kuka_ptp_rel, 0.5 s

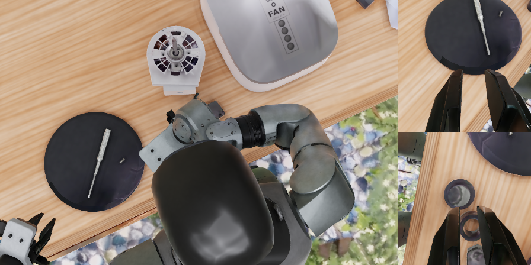R joints -54 -17 61 -19 -33 65 82, 180 27 99, -9 32 -94, 96 28 0, 14. L joints 27 54 30 12 -27 -10 -72, 144 306 119, 51 -57 -64, -73 -68 1, 20. Camera 52 26 1088, 14 -6 -99, -38 -92 0

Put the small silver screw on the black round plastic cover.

R: PTP_REL {A1 -1.23, A2 -0.69, A3 0.96, A4 -0.08, A5 3.50, A6 0.85, A7 -2.54}
R: GRIP(14.9)
L: GRIP(21.2)
